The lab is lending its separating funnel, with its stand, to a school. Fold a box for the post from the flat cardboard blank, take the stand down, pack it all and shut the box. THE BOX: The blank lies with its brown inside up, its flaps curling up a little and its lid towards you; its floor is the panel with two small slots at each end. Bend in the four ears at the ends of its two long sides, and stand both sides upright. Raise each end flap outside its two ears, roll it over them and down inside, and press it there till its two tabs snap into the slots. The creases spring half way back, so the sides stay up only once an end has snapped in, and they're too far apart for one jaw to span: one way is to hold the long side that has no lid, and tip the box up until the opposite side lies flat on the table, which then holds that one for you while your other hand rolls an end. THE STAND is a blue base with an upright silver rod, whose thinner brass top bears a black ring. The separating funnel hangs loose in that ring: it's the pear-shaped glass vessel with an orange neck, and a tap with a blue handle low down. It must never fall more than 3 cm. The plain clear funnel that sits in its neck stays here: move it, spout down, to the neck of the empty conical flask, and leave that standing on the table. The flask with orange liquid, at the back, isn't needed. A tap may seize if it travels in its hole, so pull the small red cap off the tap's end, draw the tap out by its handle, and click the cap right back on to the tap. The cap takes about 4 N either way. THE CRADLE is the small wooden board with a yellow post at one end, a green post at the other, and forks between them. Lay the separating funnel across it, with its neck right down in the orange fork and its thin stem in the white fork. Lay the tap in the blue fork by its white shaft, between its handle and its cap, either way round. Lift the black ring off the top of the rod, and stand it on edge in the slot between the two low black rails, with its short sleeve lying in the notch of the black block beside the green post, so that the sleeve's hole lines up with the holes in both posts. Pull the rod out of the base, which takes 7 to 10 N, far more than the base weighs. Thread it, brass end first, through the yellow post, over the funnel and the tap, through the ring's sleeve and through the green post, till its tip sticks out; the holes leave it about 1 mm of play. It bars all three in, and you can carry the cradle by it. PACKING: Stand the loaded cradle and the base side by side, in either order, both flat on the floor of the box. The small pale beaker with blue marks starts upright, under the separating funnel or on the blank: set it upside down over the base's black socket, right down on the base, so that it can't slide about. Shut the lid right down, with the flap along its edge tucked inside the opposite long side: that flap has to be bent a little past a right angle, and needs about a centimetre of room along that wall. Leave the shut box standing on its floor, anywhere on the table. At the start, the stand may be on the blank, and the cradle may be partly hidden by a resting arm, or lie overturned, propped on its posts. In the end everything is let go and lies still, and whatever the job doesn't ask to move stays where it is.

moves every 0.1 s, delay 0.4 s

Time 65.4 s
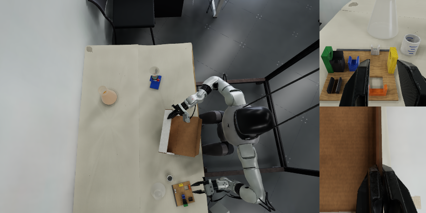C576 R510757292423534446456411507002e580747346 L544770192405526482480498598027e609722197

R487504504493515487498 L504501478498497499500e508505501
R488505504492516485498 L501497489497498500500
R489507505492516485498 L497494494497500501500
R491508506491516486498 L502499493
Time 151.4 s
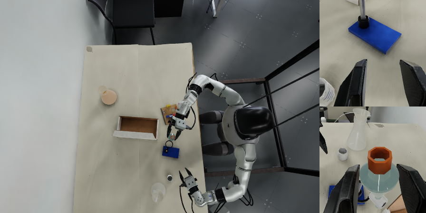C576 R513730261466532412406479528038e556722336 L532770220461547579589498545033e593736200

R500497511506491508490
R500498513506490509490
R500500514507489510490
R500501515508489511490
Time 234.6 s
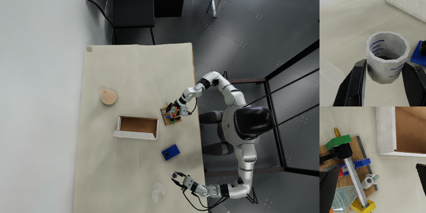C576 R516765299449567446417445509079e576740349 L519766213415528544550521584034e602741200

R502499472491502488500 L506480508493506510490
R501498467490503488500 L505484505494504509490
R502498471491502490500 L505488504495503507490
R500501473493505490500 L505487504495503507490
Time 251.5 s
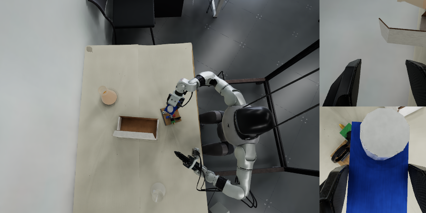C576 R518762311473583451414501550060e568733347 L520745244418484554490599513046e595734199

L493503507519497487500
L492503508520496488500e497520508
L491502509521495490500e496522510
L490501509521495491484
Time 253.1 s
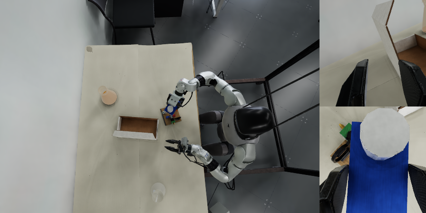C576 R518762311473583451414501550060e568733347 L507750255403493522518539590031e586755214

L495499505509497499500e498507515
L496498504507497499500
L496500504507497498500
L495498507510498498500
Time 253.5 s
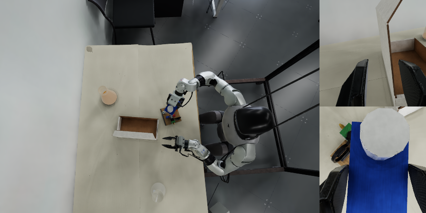C576 R518762311473583451414501550060e568733347 L503752259401498512512513598031e582759223

L494499508511498498500
L497498506507499499500
L499496505504499501500
L501496503
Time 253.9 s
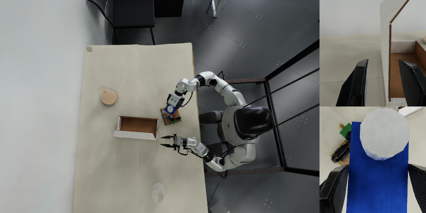C576 R518762311473583451414501550060e568733347 L501753259400501508508503600031e582761228

L501495504
L501494505
L501495505
L501495504
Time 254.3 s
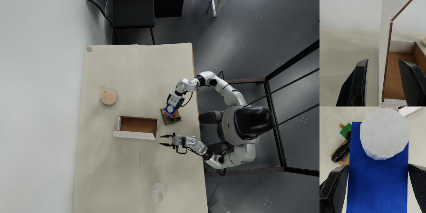C576 R518762311473583451414501550060e568733347 L499754260400503505505495600031e581761230

L501496503
L501498503
L501498502
hold
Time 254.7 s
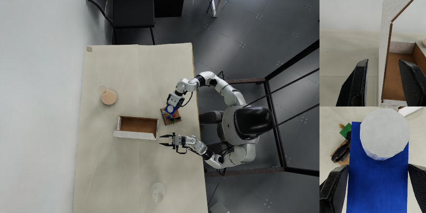C576 R518762311473583451414501550060e568733347 L499754260400503505505494600031e581761231

hold
hold
hold
L490501501
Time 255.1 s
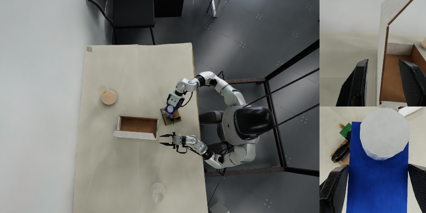C576 R518762311473583451414501550060e568733347 L499753261400501506505494600031e580761231

L482501502
L479502501
L486504498
L489503498
L489502498
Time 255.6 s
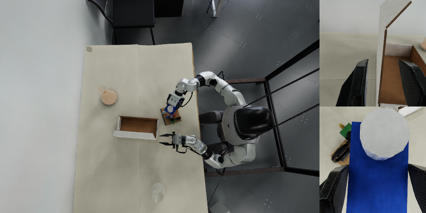C576 R518762311473583451414501550060e568733347 L499752262400501506506495600031e580761231

L488501499
L489501499
L490501499
L491501499
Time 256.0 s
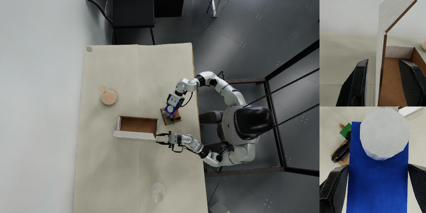C576 R518762311473583451414501550060e568733347 L493753263400501506506495600031e576759234

L491501499
L493501499
L496500498
L498500498
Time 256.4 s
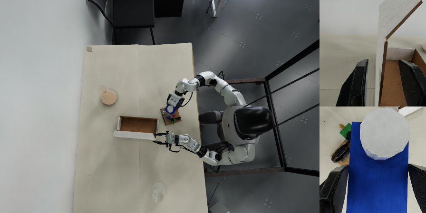C576 R518762311473583451414501550060e568733347 L489753263400501506506495600031e574758235

hold
hold
L499499499500501500469
L499499499500501500469
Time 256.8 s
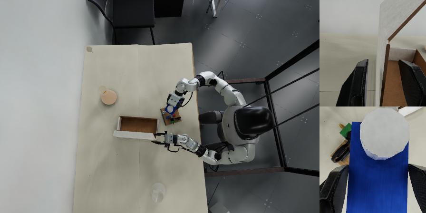C576 R518762311473583451414501550060e568733347 L488753263400502506506495600031e573757236

L500500500500500500483
hold
hold
hold
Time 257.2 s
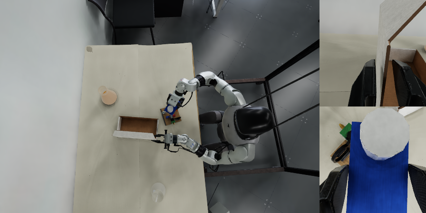C576 R518762311473583451414501550060e568733347 L488753263400502506506494600017e572757236

hold
hold
hold
hold
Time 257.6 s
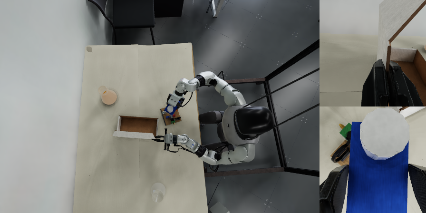C576 R518762311473583451414501550060e568733347 L487753263400502506506495600002e573757235

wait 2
L504500486500505500498
L508499472500509500498
L510498466500510500498
L511498467501510499498
L512498467502511499498
L511498467502509500498
L516498469502510500498
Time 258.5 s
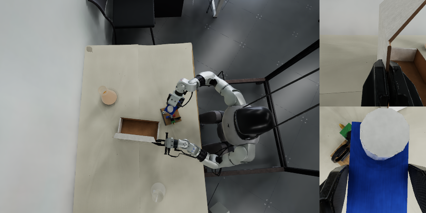C576 R518762311473583451414501550060e568733347 L488753258401501510510496599002e574757231

L521498468502510500498
L519498473501508500498
L523498478501507500498
L530499480501508500499
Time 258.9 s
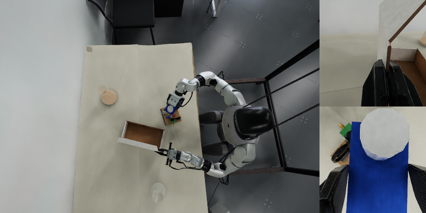C576 R518762311473583451414501550060e568733347 L493753245403502524524495597002e581756219

L526498483501506500498
L529498488501505500498
L534499490501505500499
L535499490500505500498
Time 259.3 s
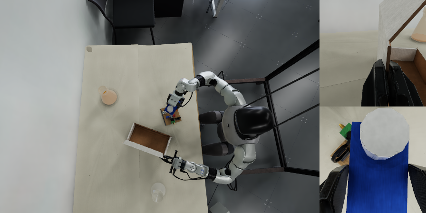C576 R518762311473583451414501550060e568733347 L501753237406502534534495594002e589754212

R503501485 L533499492500505500498
R506503470500498500490 L534500493500505499498e532493496
R508504459 L537500492500505499498e535492497
R506503473 L524500493
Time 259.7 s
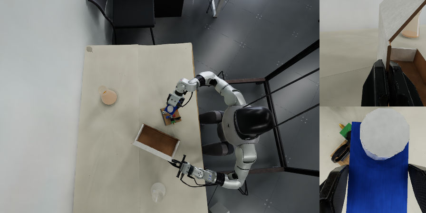C576 R518762311473583451414501550060e568733347 L510753234409501540540494591002e598752207

R506504474 L511500495
R506504470501500500490 L502500496
R509504459501498500490 L502501496
R505503475 L501501497
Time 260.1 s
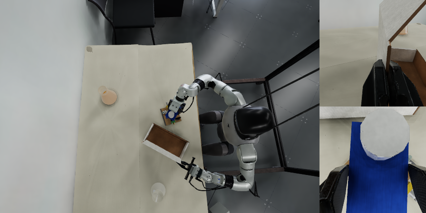C576 R520762302474582449412502548060e565736343 L524753232412501547547493588002e610749205

R505504475502499501490
R505504471
R511504456500496499490e484487483
R514505468500497496490
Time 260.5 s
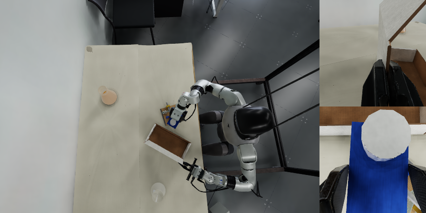C576 R522763290475582448412503547060e561738337 L525753231412501547547494588002e612748205

R514509469500497496490
R510508467
R511507462499496498490
R509509463500497499490
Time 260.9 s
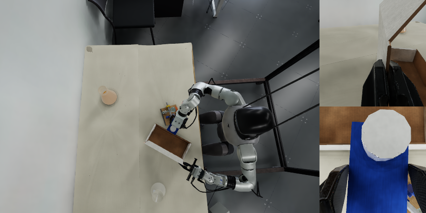C576 R522764281472582450412499547060e557736331 L525753231412502547547493588002e612748205

R507510465
R507509466
R503505481501499501490e496495489
R502504485e495491494
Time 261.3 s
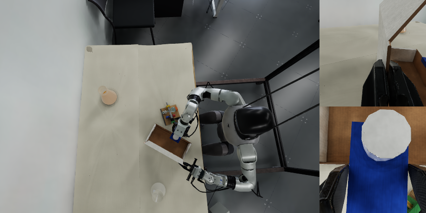C576 R526766271476583449411502545060e554737325 L525753231412502547547493588002e612748205

R504504484
R509505477499496499490
R506503482500497500490
R503502486
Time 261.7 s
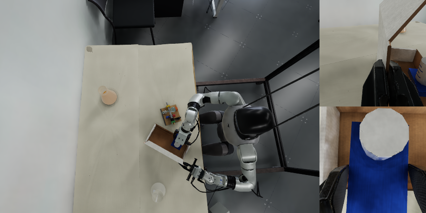C576 R527769261475583450411500545060e554739316 L525753231412502547547494588002e612748205

R503501487e496491496
R502500488e495489498
R504501488
R507503487499497499490
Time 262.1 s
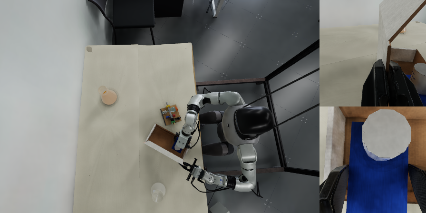C576 R529771256477583449410502544060e553738314 L525753231412502547547494588002e612748205

R505501490
R503499493
R502498495
R501498496
